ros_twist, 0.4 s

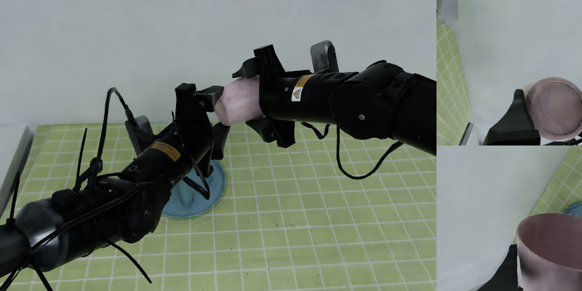R 419 -9 257, 69 48 -54, -47 -26 -84, 70. L 398 42 254, 87 -46 -15, 24 14 96, 57. Camera 29 40 575, 67 0 -74, -2 -100 -2

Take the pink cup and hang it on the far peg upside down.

right_twist: {linear: {x: 0.002, y: -0.002, z: 0.001}, angular: {x: 0.00, y: -0.01, z: -0.01}}
right_gripper: {position: 0.100}
left_twist: {linear: {x: 0.001, y: 0.001, z: -0.004}, angular: {x: 0.00, y: 0.00, z: 0.00}}
left_gripper: {position: 0.017}
